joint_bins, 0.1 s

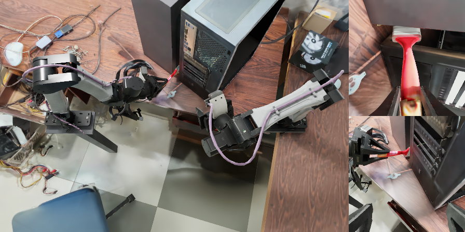R joints 115 100 82 -68 59 86, -5 -117 222, 77 39 -51, 45 -89 0, 74. L joints -78 107 36 48 -20 -101, 150 49 90, 52 -77 -37, 24 -28 93, 19. Camera -287 -6 979, 30 1 -95, 1 -100 -1

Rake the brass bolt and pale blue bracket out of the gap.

128 128 128 128 128 128 214 128 128 128 128 128 128 0
